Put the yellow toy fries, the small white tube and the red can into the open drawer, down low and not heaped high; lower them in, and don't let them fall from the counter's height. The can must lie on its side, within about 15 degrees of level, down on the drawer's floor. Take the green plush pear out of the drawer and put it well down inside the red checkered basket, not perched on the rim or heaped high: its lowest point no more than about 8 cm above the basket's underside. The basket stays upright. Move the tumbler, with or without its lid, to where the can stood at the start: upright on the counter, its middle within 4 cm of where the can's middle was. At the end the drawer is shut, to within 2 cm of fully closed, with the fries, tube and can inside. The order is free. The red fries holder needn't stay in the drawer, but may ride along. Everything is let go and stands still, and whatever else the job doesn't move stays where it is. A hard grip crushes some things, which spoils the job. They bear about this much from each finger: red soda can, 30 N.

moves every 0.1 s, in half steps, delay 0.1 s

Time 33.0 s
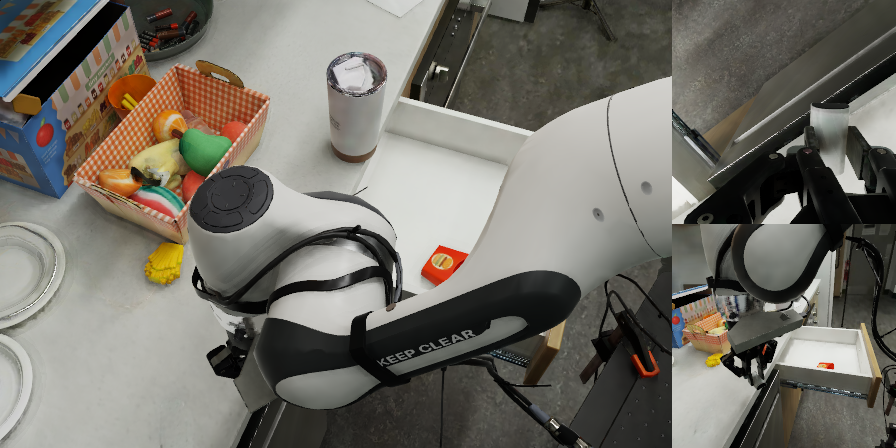C556 R481702332502600500415502448027e585584310

R547510556501500508490
R549512558501500508490
R554514567501500508490
R543512552501500508490
R545514554501500508490
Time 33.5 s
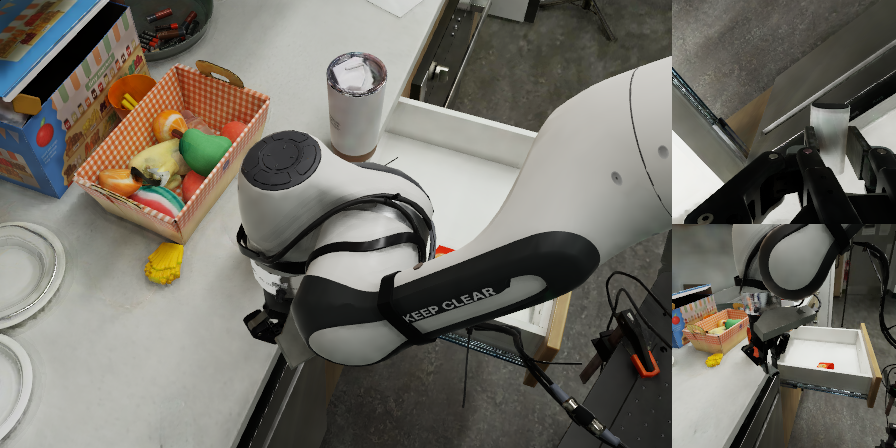C556 R490704344501600500415501447027e590582313

R547516556501500510490
R552520566501498510490
R541516551501500508490
R543516552501500508490
R543518554501500508490
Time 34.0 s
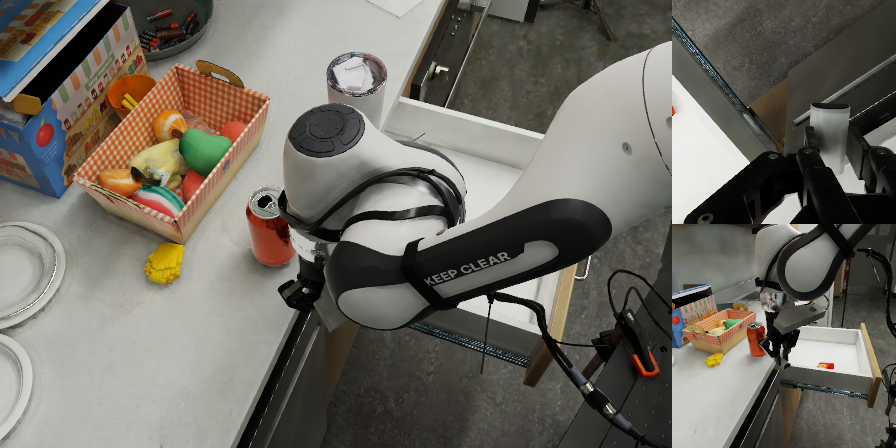C556 R498707355501600501416501446027e593580315

R548524564501500510490
R539520549501500510490
R539522553499500508490
R539524553499500508490
R544528562499500510490
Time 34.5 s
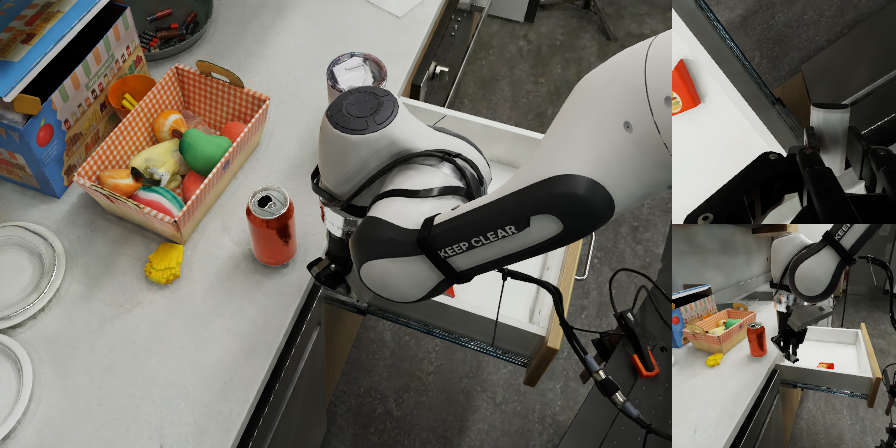C556 R506711366500600501417501444027e594580318

R533524551499502510490
R535528555499502508490
R533532559501502508490
R536538567501500508490
R527536556501502508490
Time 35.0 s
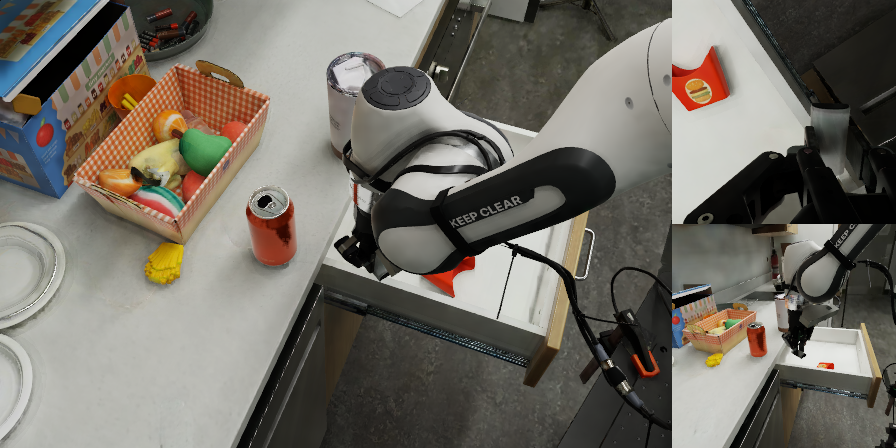C556 R515715377499600501418500443027e595581321

R527540560501502506490
R526540566501502506490
R529544576501500506490
R520536564501502508490
R518538571501502506490
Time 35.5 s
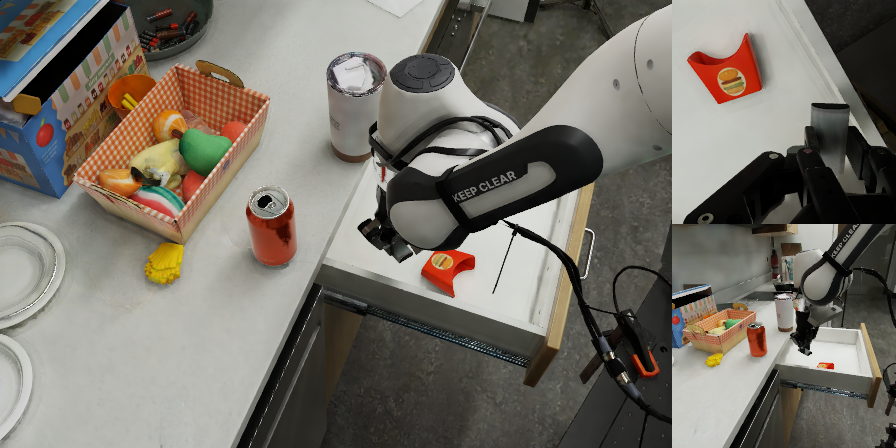C556 R523721387500600500419500442027e594583326

R517540577503500506490
R518544587503500506490
R511538573503500506490
R511542577503502506490
R511544581503500506490
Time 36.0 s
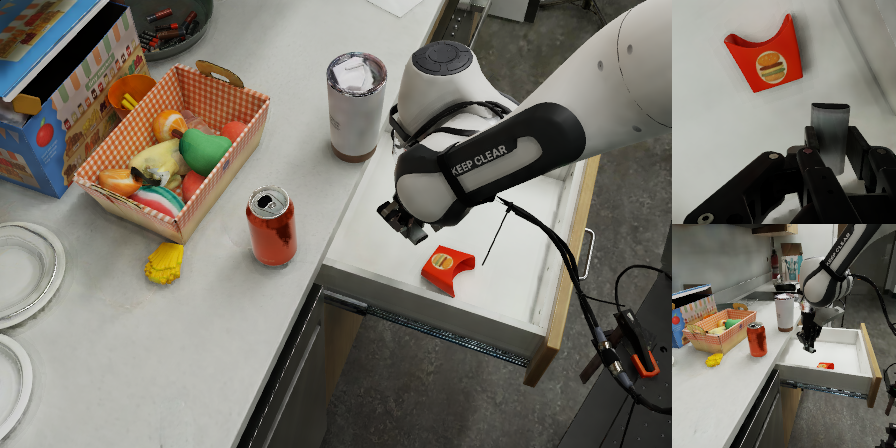C556 R529726398500600500420500440027e592586332

R514548591
R507540574
R505542578502500504490
R501546582
R504550590500500504490
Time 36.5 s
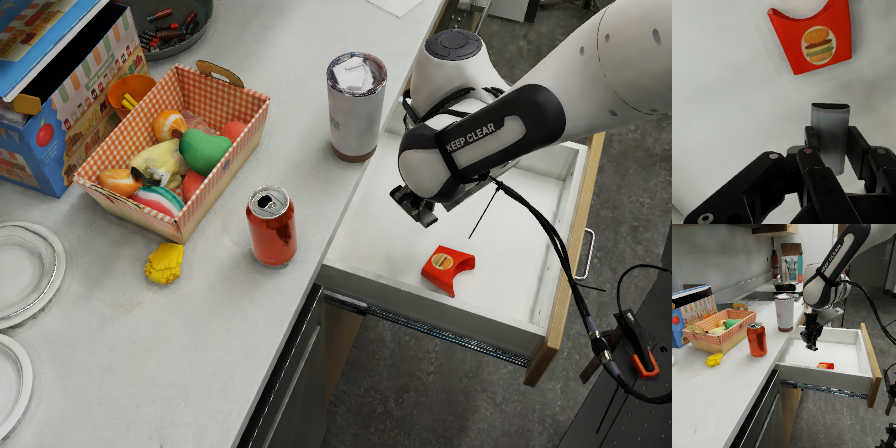C556 R534731410500600500421500439027e589591339

R503556598500500504490
R501558602498498504490
R497558599
R492556589498498502490
R487556581
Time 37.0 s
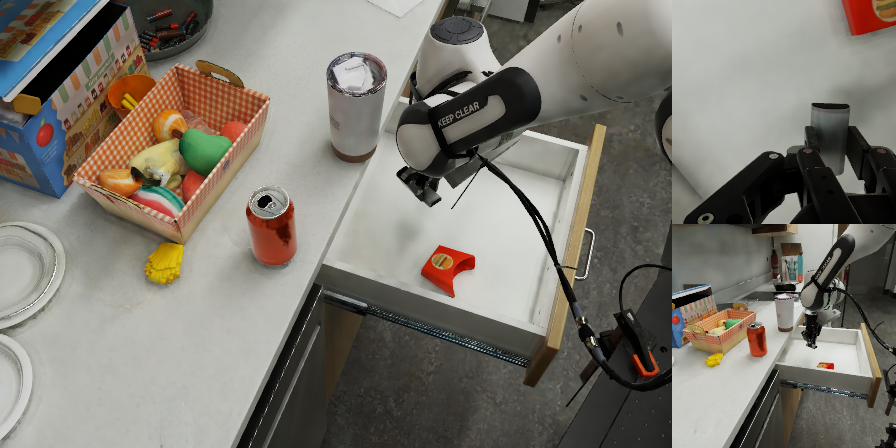C556 R538739426500600500423500437027e586599348

R481562560
R478566542500502504490
R478556526
R482550518501502506490
R483544516503502506490
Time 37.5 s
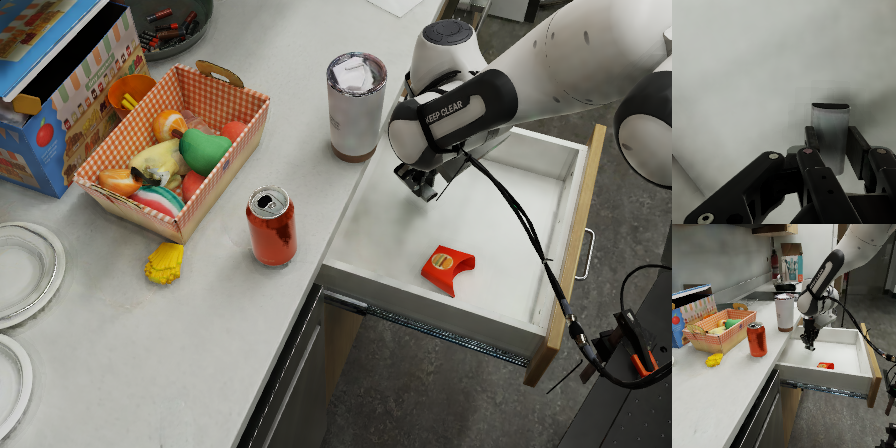C556 R537748432501600499423500436027e584607354

R486534517503504508490
R487532517505504508490
R487532517505504508490
R487532517505504506490
R487528517505504506490
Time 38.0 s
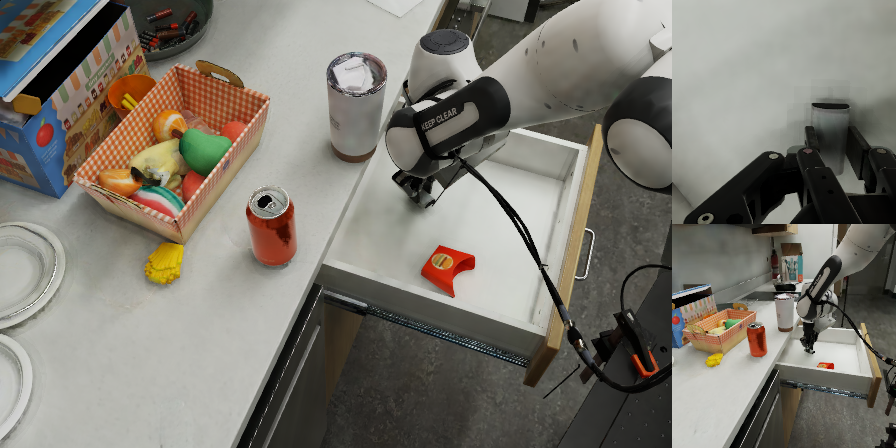C556 R537752432501600498423500436027e583610355

R491520515505504506518
R497514510504504504518
R501510508504504504518
R499508508504504504509
R499508508504504504500
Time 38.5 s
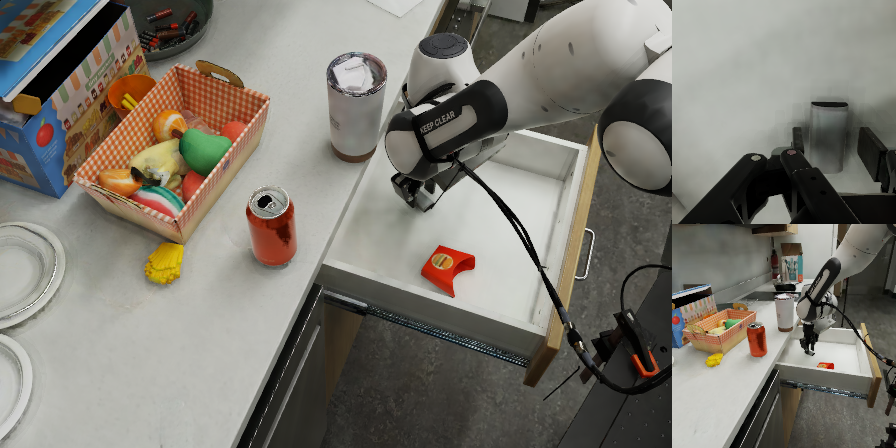C556 R537753432501600498423500436045e582611356

R499508508504504504500
R499508508504504504500
R501508508504504504500
R501508508504502504500
R503508506
R504506502
hold
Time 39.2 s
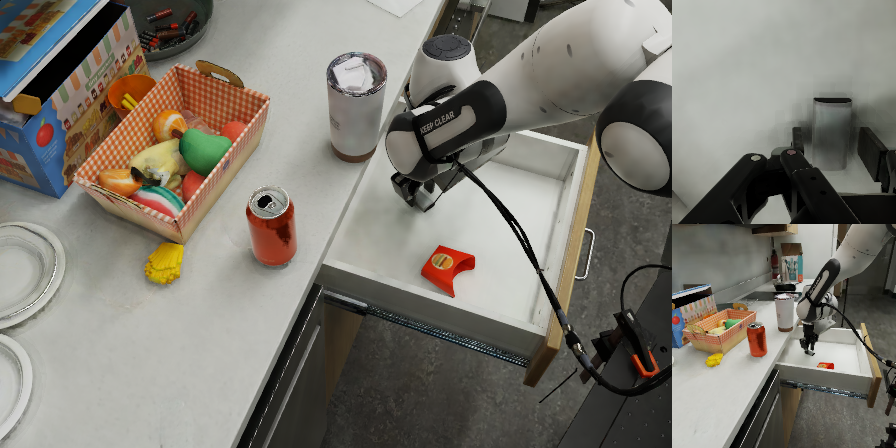C556 R537754433499600500422499437045e582611356

hold
hold
hold
hold
hold
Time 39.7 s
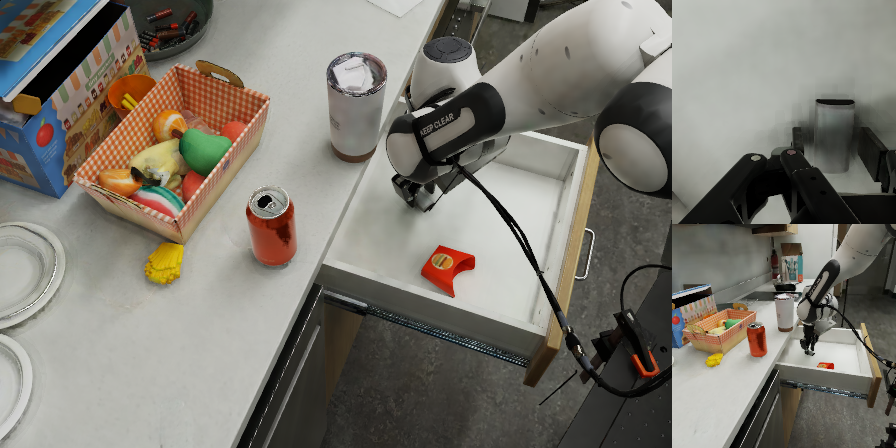C556 R537754433500600500423500437045e582611356

hold
hold
R507468493500502498500
R515436487
R518410472500502498540
R520392456498502498540
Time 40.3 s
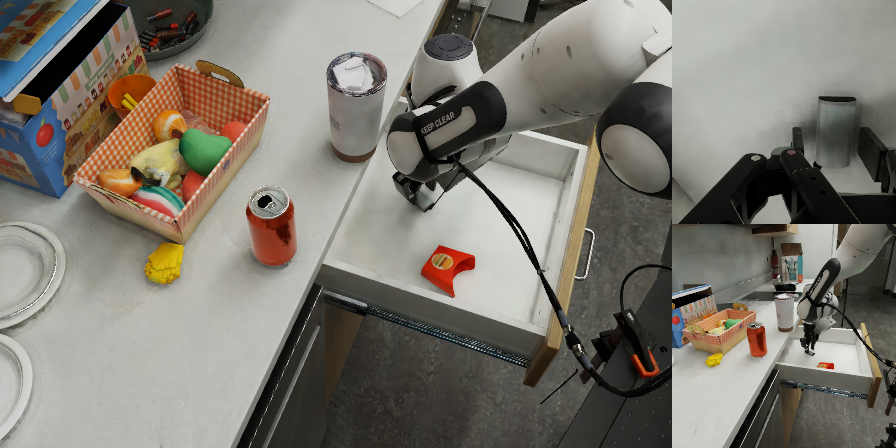C556 R538750434500600502423501437048e583607353

R522378432502504498540
R526368413506506497530
R523360396514508501520
R516354386520512504510
R514394408518510504500
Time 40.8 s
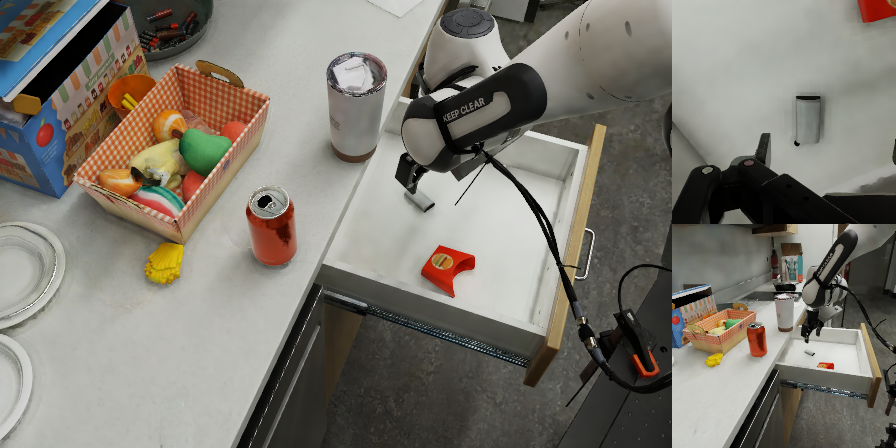C556 R539728423498600508421503439088e590592340

R505396405521508508500
R498394406527508510500
R479384399533508515500
R462376387536506521500
R443378385537504527500
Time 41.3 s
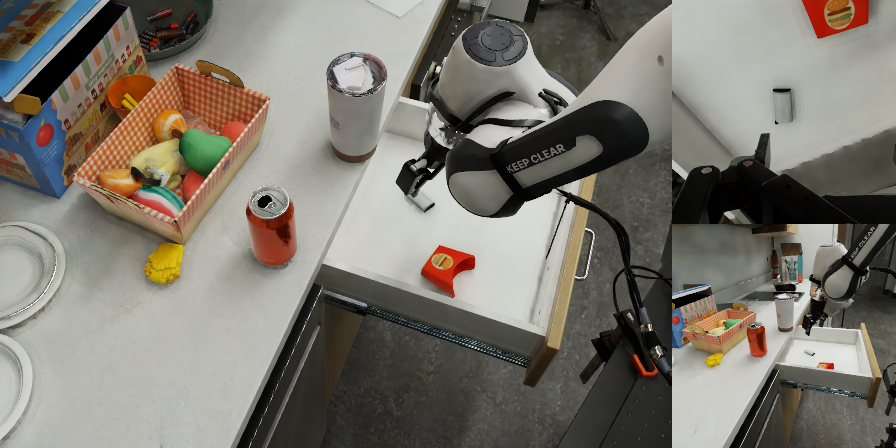C556 R534709408492596527419510442088e603579324

R436384387539502529500
R437404407537502529500
R439422427535502527500
R441438445532502525500
R438450453532500525500
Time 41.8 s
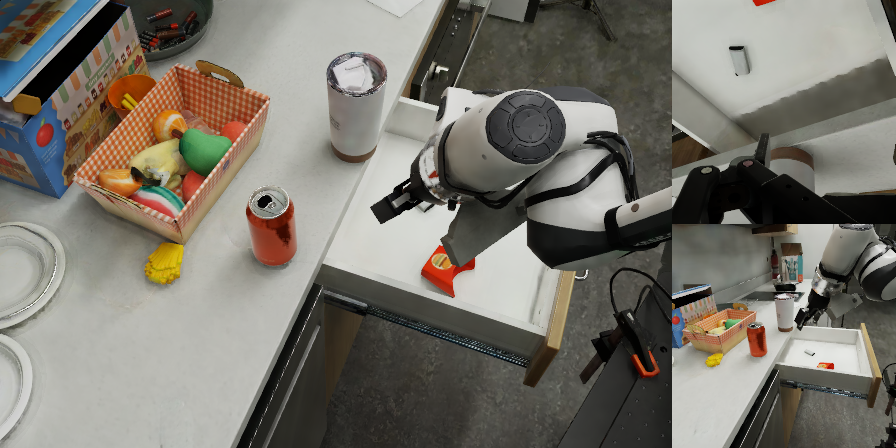C556 R521693389477585547418509443088e617573315

R434456458533500527500
R439460467530500525500
R433462472533500527500
R425460475537502529500
R430462480537502527500
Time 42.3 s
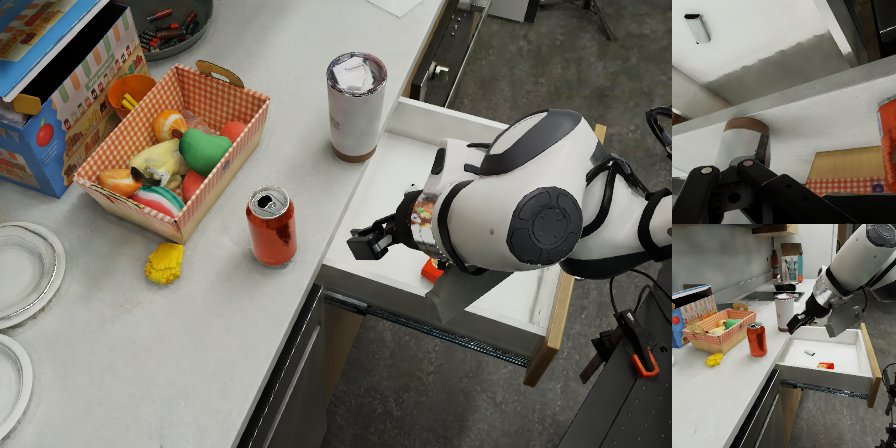C556 R511690377463573558419506441088e617572312

R421466475537500531500
R419472475537498533500
R424478481533498531500
R428484484529498530500
R433486490527498528500
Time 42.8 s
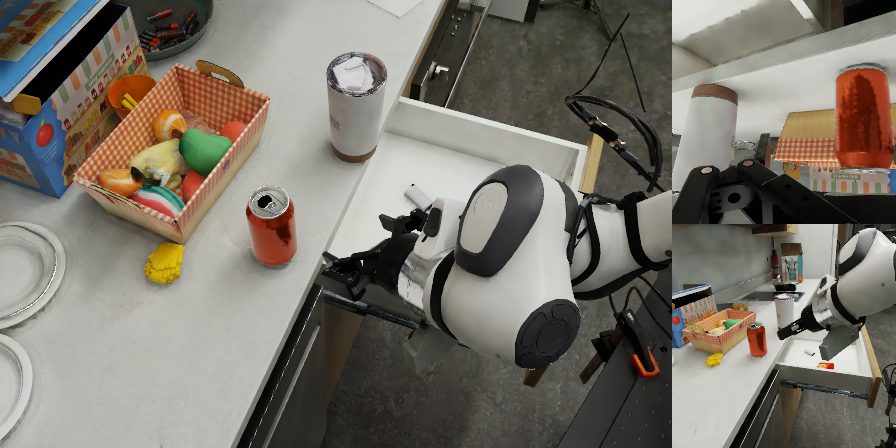C556 R502689368453556568420504440088e613573310

R437484494524498526500
R441482495522496524500
R445482497518496522500
R450480501516496519500
R454480500516498519500
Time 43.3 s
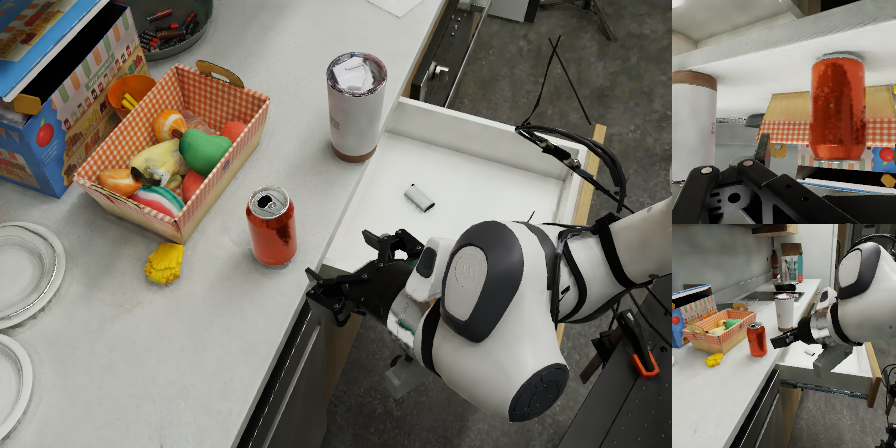C556 R497690364447546572420503440088e608574309

R456480500516498519500
R455482496516496519500
R457484494514496519500
R462482499512496517500
R466480503509496515500
